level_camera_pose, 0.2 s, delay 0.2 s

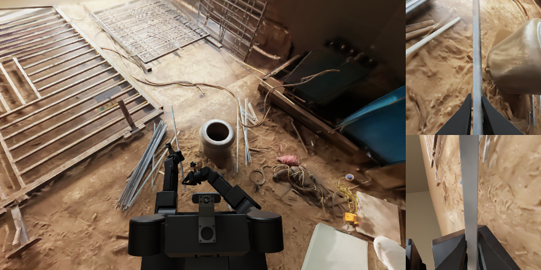R -96 1267 520, -85 48 -20, 47 87 13, 11. L -137 1257 719, 19 65 73, 87 -45 18, 11. Camera 1457, 1 82 57, 100 -2 0
R476817380415548480547587513011 L466814430519565573587455518011

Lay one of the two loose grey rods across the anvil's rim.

R480802385412547495547588504000 L483792441533560573589454497000
